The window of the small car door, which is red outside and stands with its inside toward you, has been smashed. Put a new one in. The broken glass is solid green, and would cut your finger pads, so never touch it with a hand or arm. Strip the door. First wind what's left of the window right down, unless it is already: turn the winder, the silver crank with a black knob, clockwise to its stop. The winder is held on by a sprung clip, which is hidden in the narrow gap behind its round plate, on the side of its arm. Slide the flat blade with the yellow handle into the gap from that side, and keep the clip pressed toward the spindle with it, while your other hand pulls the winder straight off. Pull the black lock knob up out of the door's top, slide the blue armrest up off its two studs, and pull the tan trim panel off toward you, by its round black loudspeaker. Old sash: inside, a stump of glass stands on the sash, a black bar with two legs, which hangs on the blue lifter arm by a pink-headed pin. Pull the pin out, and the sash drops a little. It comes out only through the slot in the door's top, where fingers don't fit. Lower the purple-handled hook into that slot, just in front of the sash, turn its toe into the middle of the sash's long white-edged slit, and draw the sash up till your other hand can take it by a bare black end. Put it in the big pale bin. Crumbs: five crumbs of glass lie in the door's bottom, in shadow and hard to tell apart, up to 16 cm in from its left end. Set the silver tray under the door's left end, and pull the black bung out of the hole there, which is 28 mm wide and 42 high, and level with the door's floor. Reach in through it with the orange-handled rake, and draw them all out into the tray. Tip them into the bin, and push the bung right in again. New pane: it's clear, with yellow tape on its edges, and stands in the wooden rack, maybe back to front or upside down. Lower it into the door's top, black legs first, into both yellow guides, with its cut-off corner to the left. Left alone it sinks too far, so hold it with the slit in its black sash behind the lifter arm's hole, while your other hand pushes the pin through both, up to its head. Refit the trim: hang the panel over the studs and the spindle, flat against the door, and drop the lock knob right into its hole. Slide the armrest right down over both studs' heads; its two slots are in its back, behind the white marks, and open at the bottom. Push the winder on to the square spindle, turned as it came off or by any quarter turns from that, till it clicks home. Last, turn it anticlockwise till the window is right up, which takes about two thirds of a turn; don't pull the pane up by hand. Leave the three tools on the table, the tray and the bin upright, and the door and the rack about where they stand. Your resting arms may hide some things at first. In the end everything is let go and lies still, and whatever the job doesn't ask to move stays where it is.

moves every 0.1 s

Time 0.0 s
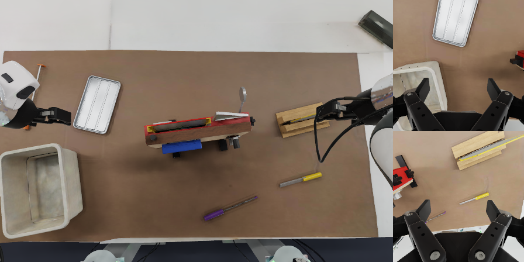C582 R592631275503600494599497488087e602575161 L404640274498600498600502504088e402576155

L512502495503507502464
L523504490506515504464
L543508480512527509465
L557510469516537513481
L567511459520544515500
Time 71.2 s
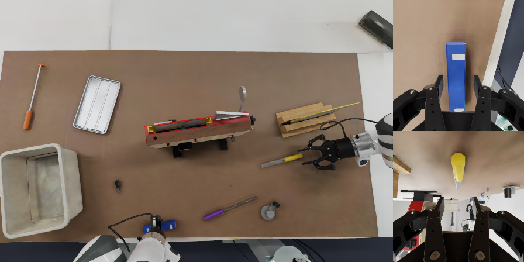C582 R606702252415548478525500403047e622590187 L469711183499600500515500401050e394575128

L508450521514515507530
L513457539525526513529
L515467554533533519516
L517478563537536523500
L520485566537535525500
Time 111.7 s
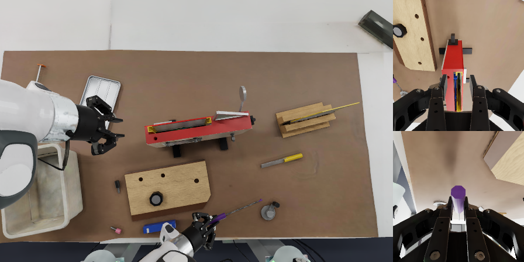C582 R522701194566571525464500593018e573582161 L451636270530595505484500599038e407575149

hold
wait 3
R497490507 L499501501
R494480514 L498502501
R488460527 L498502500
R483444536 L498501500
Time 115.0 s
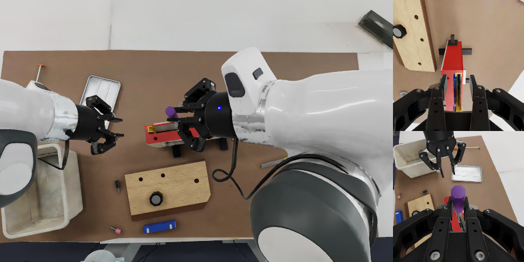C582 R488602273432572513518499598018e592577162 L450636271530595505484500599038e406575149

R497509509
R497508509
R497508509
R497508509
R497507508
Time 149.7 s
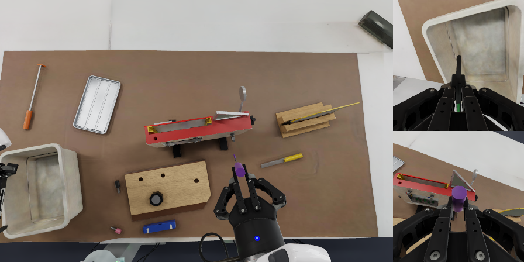C582 R524609246495565576594478526018e618576119 L359657238473592472596526492009e401574141

R546552489 L500542499501499500491
R559561485500499499490 L500546497
R566565480500499497490 L499546496
R568567477496496491490 L498544496
R567567476492493486490 L498543496502499501491
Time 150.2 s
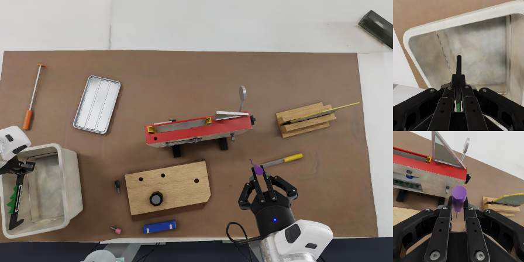C582 R543634244499570571593474527018e624579112 L359674239474592471597525493009e400574146

R565567477486489477490 L498543496
R564567479481487470490 L498543496
R562567479476485464490 L498541496
R558567479473483461490 L498540496
R554569481469482462490 L497534496
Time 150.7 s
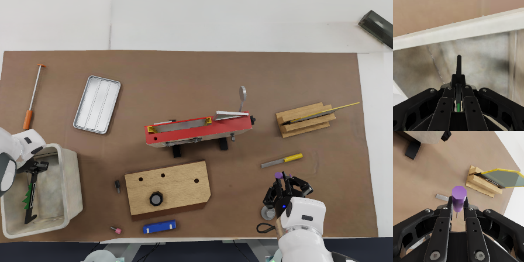C582 R569658238522582552571449549018e626580112 L360689239474592472597525493009e398575151

R553572483466482463490 L497528496
R553573486462481466490 L497523496
R554573488459481468490 L498521497
R554572490456481471490 L498521497
R555569491454482472490 L498521497
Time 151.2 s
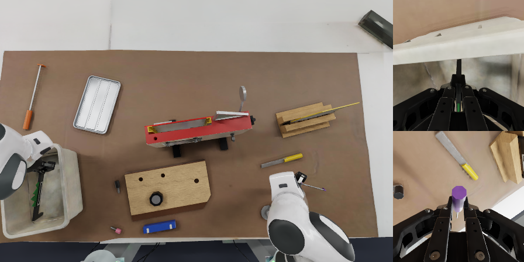C582 R590685231549585519535461585018e616574129 L360697239474592471596525493009e398576155

R551564493457484474490 L498516496
R548559495459485476490 L497511496
R537546498469488481490 L497506496
R528535500477491485490 L497503496
R520525502485494490490 L497502496502499501527
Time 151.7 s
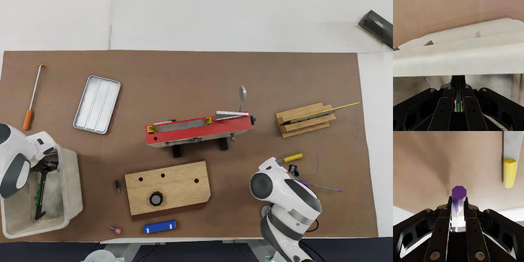C582 R604705228567574493516495598018e600574153 L359699238474592471596525493009e397576156

R515519503490495493490 L498502497502499501527
R511515503494496495490 L498502496502499501527
R509515503497497497490 L500501496502500501516
R507513503498497498490 L500499497
R507512504499497498490 L501497497
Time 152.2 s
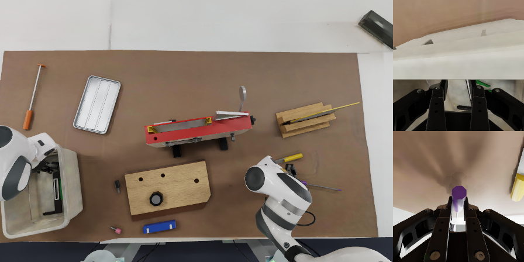C582 R606711227570571489515501599018e595576161 L359701238473592472596527494036e397576156

R506510504500497498490 L501496498
R506510505500497498490 L501496499
R506507505 L500498499
R506505504
R506503504501498498529
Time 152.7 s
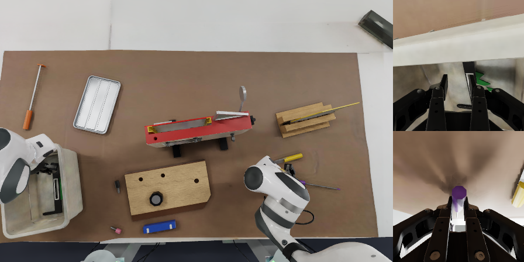C582 R606713227570570489514502599018e594577163 L359700237473592473596527494036e397576154

R506502504501499499529
R505502504501499499529
R505502504501499499520 L500501502
R504502503501499499506 L500501502
R503503501 L500501502
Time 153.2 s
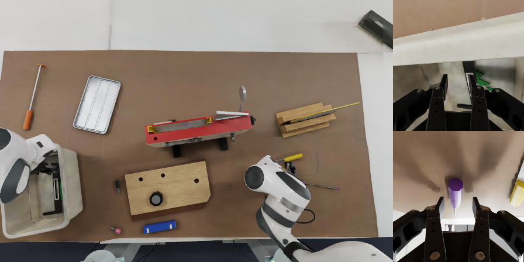C582 R607713229571570490513501599047e594577163 L359700237473592473596527494036e397576154

R501502500 L500501502
R500502499 L500501502
L500501502
hold
hold
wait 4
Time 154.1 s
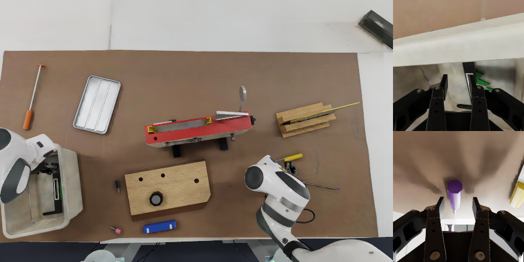C582 R607714229571570490513501599047e593577164 L359700237473592473596527494036e397576154

hold
hold
hold
hold
hold
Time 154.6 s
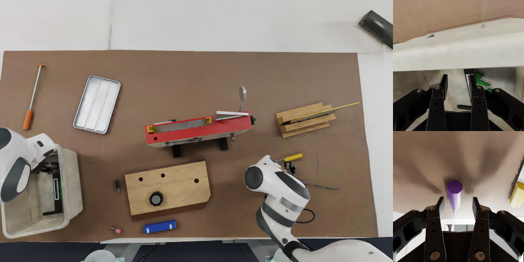C582 R607714229571570490513501599047e594577163 L359700238473592473596527494036e397576155

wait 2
R500486499 L502493501
R500473500 L503487504499501499500
R500462500 L504481505
R500453500 L506477505498503499500
R499461499 L507475504498503498500
R498473498 L508474503498504498500
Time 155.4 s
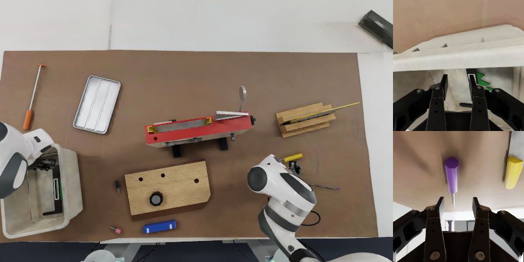C582 R608706230572569491513499599047e597575158 L359695241471592474596528494036e398576155

R498485496 L507471500498503497500
R498492494 L507469498498503497500
R499495493497499500500 L507456495499503497500
R499495494497499500500 L508445493499502496500
R498495495 L509435492499502496500
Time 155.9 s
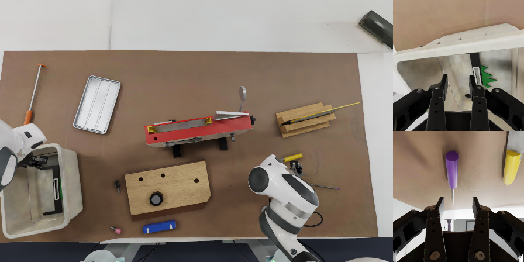C582 R608703230572569492512499599047e599574156 L358685243469591473595529491036e398575153

R498496496 L510429491500501495500
R498496497 L510429491500502495500
R499498498 L511430491500502495500
L515432484502502492490
L519434478504503490490
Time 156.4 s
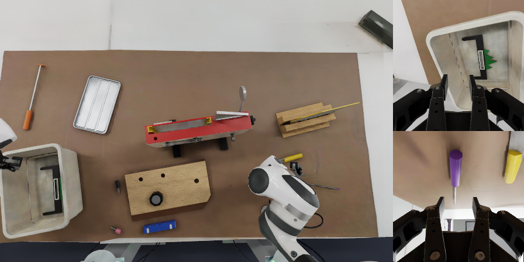C582 R607701229571569491512500599047e599574155 L359657242470592475595529492031e400574142

L530439471511505482490
L539442466519506476500
L540475492523507473500
L539507518524507474500
L536539545523507476500
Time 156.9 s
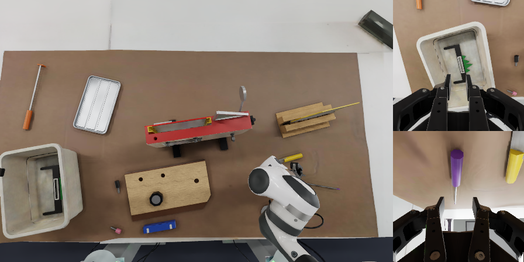C582 R607702228571569491512500599047e599574155 L368641241490599496599509493026e402574127

L534558561519507478500
L532563568518507479500
L529560571517507480500
L526556572518506481500
L522553572518505482500
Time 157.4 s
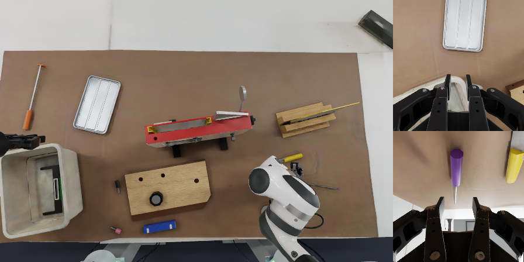C582 R607702228571569491512500599047e599574155 L379664269518596523598485485026e397574141

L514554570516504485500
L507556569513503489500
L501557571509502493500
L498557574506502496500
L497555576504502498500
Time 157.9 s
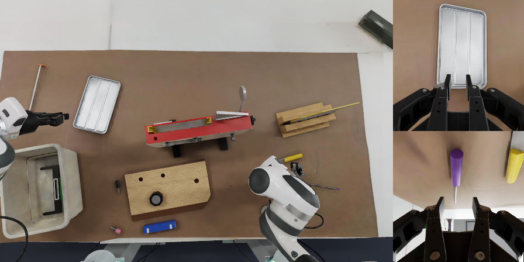C582 R607702228571569491512500599047e599574155 L382685289530590532595475481026e397579165

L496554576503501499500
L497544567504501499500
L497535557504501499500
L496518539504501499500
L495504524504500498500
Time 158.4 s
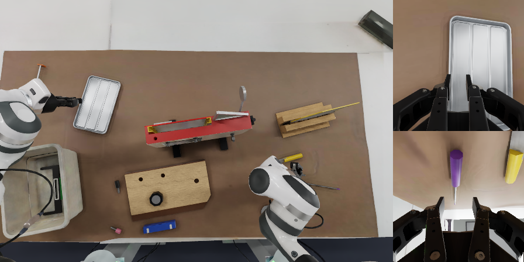C582 R607702229571570491512500599047e599574155 L382705310529591531595476480026e397593189

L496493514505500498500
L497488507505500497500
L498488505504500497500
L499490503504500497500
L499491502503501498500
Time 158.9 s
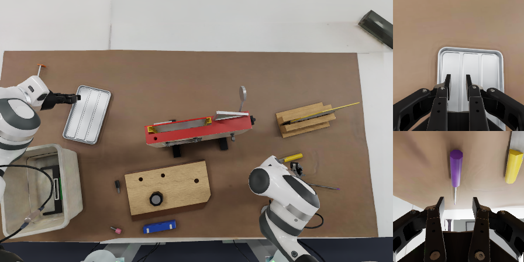C582 R607702229571570491512500599047e599574155 L381704313530589533595476480026e397594191

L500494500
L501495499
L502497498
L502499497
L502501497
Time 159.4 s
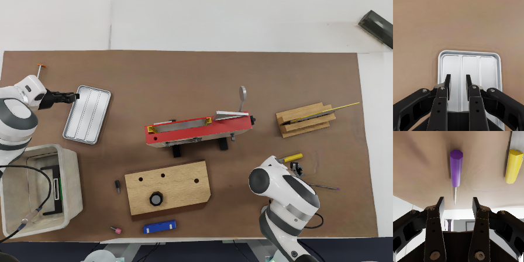C582 R607702229571570491512500599047e599574155 L381702314531588535595476479026e396594190

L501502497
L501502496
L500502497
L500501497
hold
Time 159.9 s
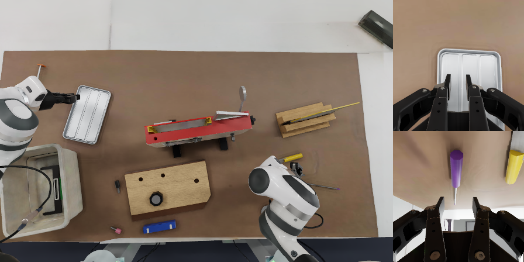C582 R607702228571570491512500599047e599574155 L381703313531589534595475479026e396594190

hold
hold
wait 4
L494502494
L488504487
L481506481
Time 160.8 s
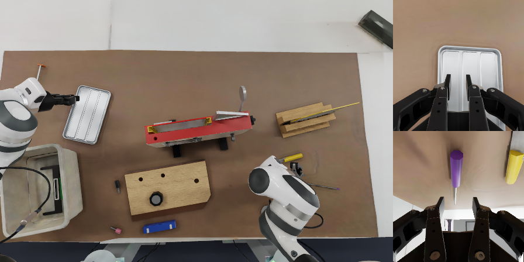C582 R607702229571570491512500599047e599574155 L380704311531589534594475478026e396593189

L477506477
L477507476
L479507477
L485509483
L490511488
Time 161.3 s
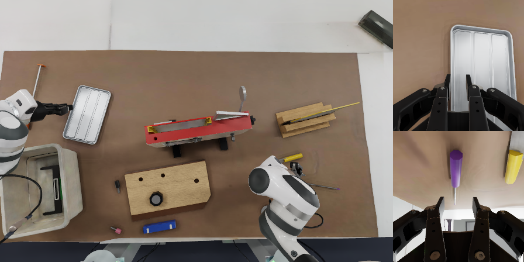C582 R607702229571570491512500599047e599574155 L372707303532589534594474478026e393591187

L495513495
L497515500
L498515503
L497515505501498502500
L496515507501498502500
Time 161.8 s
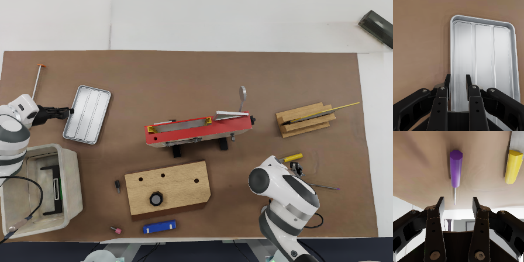C582 R607702229571570491512500599047e599574155 L373710300533588533594473478026e393591187

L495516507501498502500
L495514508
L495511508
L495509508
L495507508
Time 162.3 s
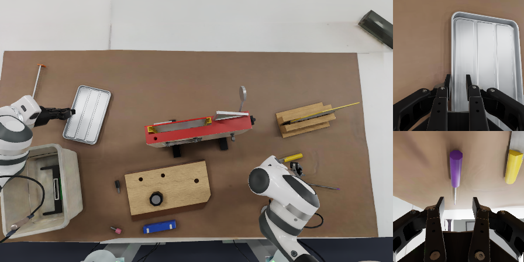C582 R607702229571570491512500599047e599574155 L373712300533588533594473479026e393592187

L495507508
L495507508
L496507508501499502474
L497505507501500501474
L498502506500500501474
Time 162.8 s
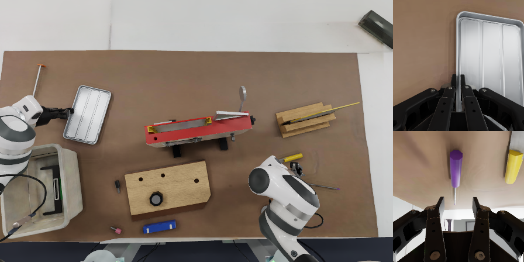C582 R607702229571570491512500599047e599574155 L371714301531589535595476479006e392593188

L499500505500500500491
L500500503
L500500502
hold
hold
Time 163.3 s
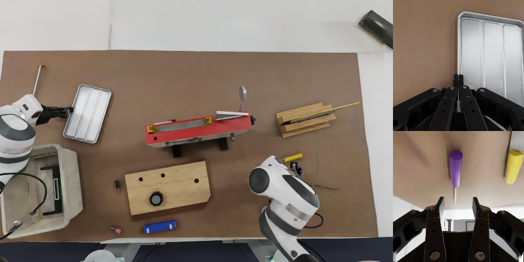C582 R607702229571570491512500599047e599574155 L371714302530589535595476479004e392593189

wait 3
L501491499
L501483499
L501475499
L501469497
L501473494
L501478491
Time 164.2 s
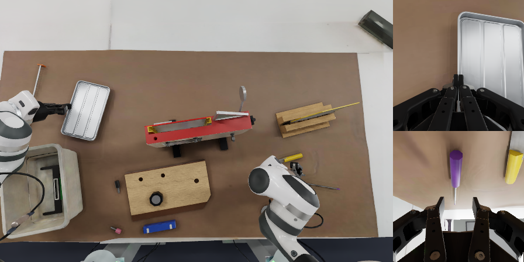C582 R607702229571570491512500599047e599574155 L371709305531588536595476478004e392592188

L500485489
L500489489
L500491489
L500491489
L500491490
